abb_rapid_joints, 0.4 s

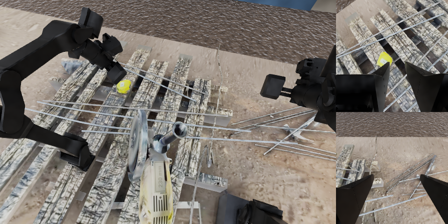R joints 1 70 73 -44 0 0, 353 -305 271, 76 0 -65, 1 -100 1, 86. L joints 1 79 74 -56 9 33, 335 290 197, 48 -15 -87, -52 -84 -14, 28. Camera -78 -66 648, 52 18 -83, 32 -95 0
T_ROB_R: MoveAbsJ [0.7,70.2,73.3,-43.7,0.4,0.0], vmax, fine, tool0;
T_ROB_R: g_MoveTo 86.0;
T_ROB_L: MoveAbsJ [0.9,79.3,73.7,-55.6,9.0,32.8], vmax, fine, tool0;
T_ROB_L: g_MoveTo 27.9;

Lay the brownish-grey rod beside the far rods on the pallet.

T_ROB_L: MoveAbsJ [-7.6,94.3,73.3,-62.6,3.6,58.2], vmax, fine, tool0;
T_ROB_L: g_MoveTo 28.7;
